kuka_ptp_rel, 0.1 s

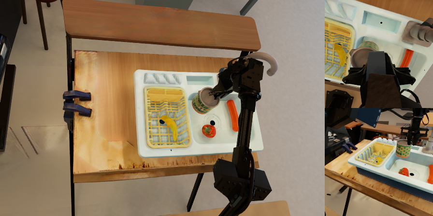R joints -17 30 -37 2 95 -35, 408 -117 116, -2 2 -100, 30 -95 -3, 9. Camera 141 253 738, 32 -29 -90, -8 -96 28

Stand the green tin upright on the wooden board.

PTP_REL {A1 0.60, A2 -0.80, A3 0.67, A4 -0.21, A5 0.37, A6 0.37}
GRIP(0.0)
